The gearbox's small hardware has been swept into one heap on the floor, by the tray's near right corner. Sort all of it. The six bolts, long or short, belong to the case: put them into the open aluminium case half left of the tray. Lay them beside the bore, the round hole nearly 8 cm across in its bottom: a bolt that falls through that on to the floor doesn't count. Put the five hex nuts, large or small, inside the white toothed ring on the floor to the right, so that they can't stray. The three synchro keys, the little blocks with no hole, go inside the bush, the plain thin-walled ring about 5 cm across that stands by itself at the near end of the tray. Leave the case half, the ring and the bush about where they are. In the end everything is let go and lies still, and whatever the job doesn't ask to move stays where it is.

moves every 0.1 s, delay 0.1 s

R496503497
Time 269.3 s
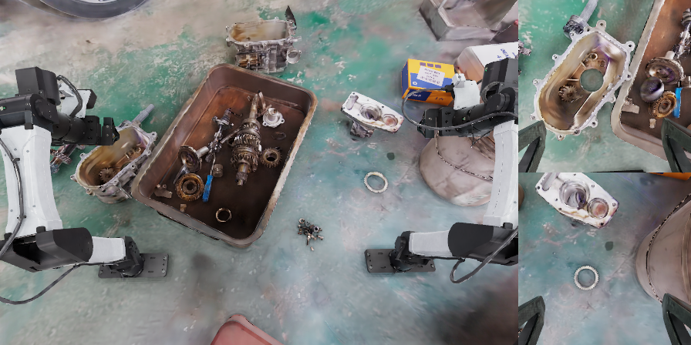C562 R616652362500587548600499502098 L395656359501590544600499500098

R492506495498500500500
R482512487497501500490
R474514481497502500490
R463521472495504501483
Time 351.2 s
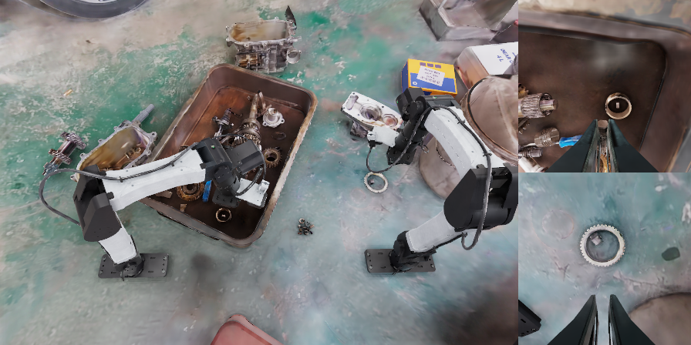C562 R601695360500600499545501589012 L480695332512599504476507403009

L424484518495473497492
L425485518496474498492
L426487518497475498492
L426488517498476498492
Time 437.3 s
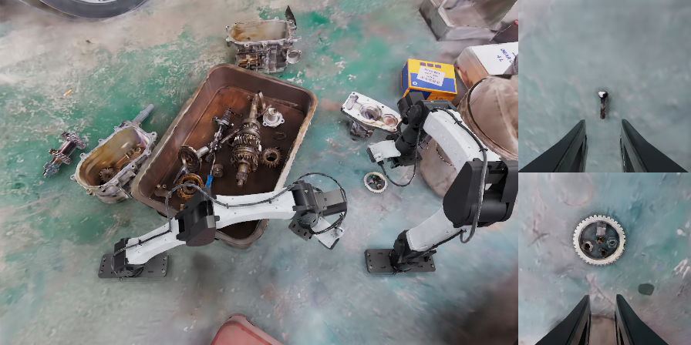C562 R605701362501600499478501597022 L539720317520598504439516423028

L503521499499503502500
L502525499499502503500
L502520500
L502514500
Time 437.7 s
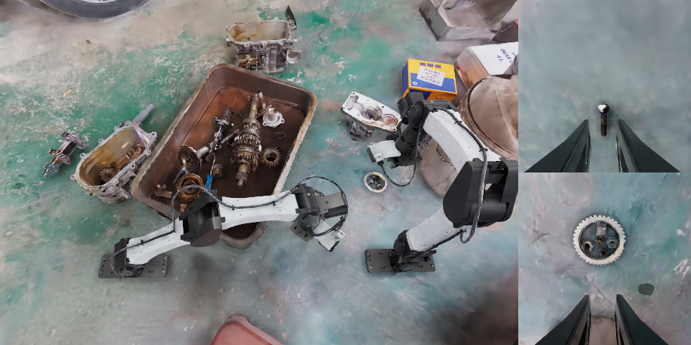C562 R605701362501600499478501597022 L540727317519598504437515424024

L502505499
L499504499
L498504499
L498504499
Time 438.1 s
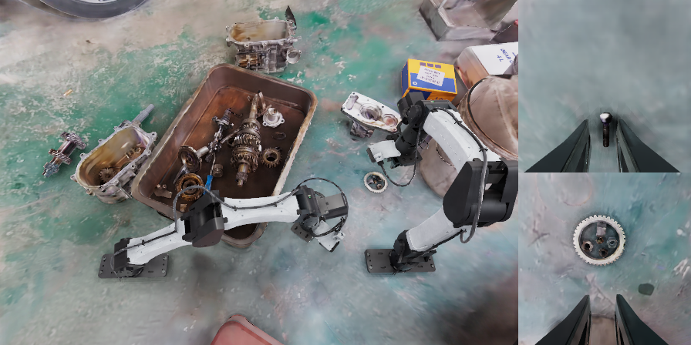C562 R605701362501600499478501597022 L541728317520598504436516425024

L498504499
L498504499
L498504499
L498504499
L498504499
L498504499
L498504499
L498504499
L498504499
L498504499499500501476
L498504499499500501476
L498502500500500501493
L498502500500500501493
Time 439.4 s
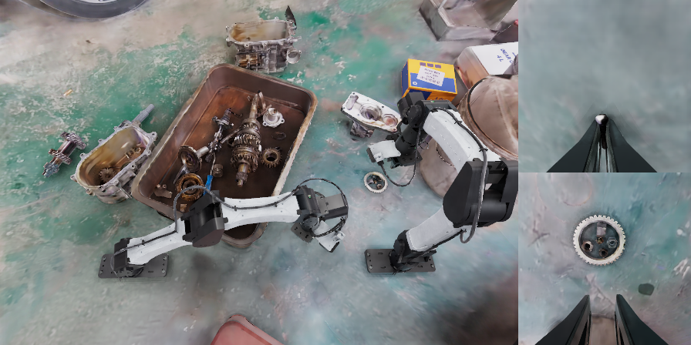C562 R605701362501600499478501597022 L541729317520598503436516425008

L498502500500500501493
L498502500
L498502500
L498502500
L498502500
L498502500
L498502500
L498502500
L498502500
L498502500
L498502500
L499502500
L499502500
L499502500
L501489501501500498493
L503477501501500495493
L505463501501500492493
L508449502502500489493
L503442504502500489493
L499435506502500489493
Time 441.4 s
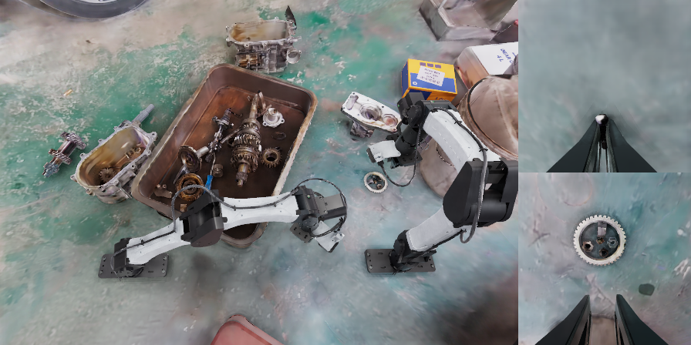C562 R605701362501600499478501597022 L540729316519598503436515425008

L487426510502500490493
L476421514502500491493
L461414520501499492493
L454410524501498492493
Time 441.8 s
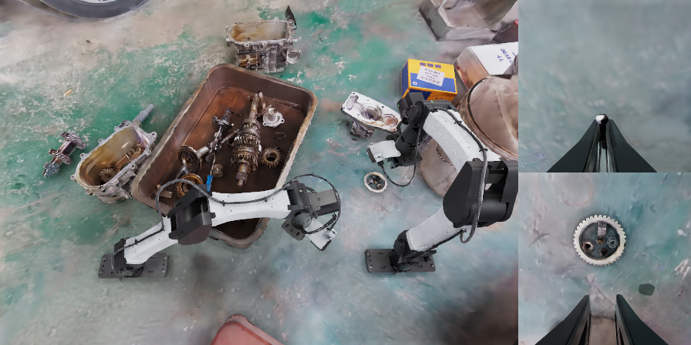C562 R605701362501600499478501597022 L531720317517598503435513425008

L447412525501495492493
L443419525501493492493
L437432524500488493493
L434443525499484494493
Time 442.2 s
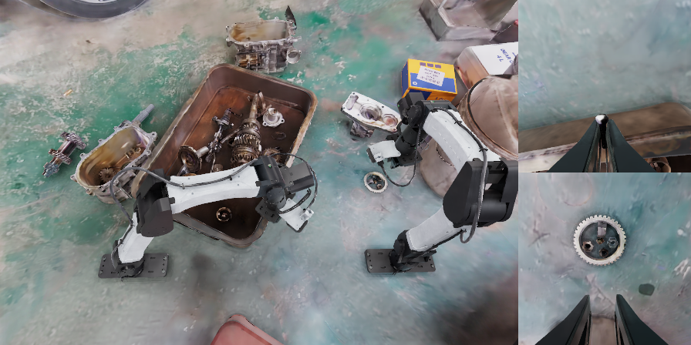C562 R605701362501600499478501597022 L512702324516599501439510421008

L427455530500478496493
L428463528499474495493
L427468524499471495493
L428470523499469495493
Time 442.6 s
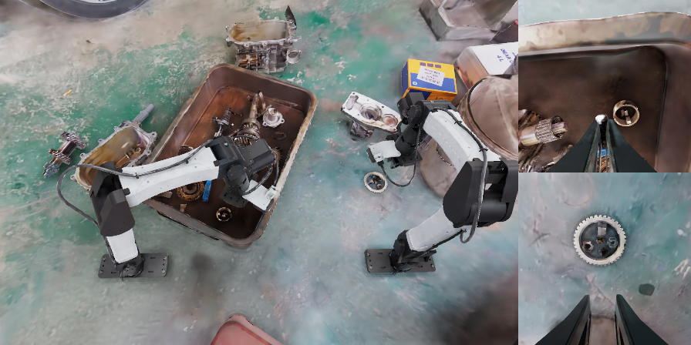C562 R605701362501600499478501597022 L486696332511599500458505410008

L428472523499469495493
L428474523500469495493
L428476523501469496493
L428477523502470497493
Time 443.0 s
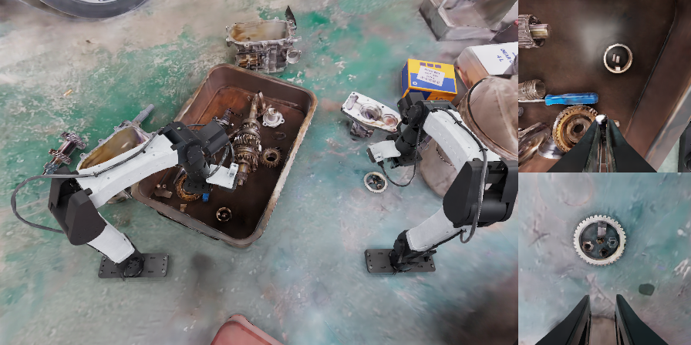C562 R605701362501600499478501597022 L459694339508600498490498401008

L428479523503471498493
L427480523503472498493
L427481522504473499493
L427482522505474500493
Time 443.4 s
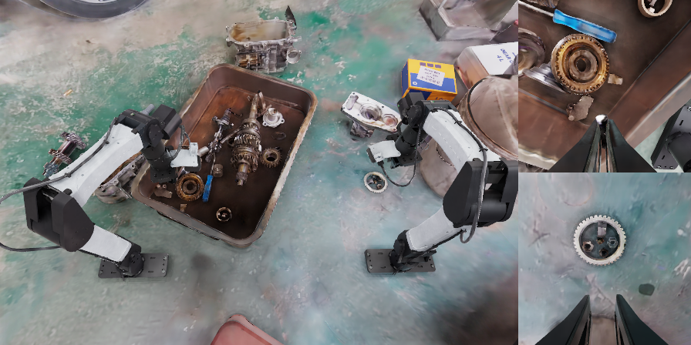C562 R605701362501600499478501597022 L433693346506600495526494404008

L427482522506476501493
L425482523506476503493
L425482525506476505493
L424481529506477506493
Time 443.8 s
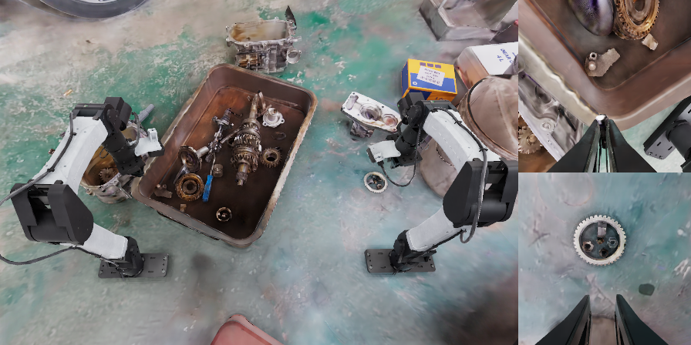C562 R605701362501600499478501597022 L407693352507600494556491418008

L430483526505479507493
L434485523505480507493
L448494515501484507493
L457502510498487507493
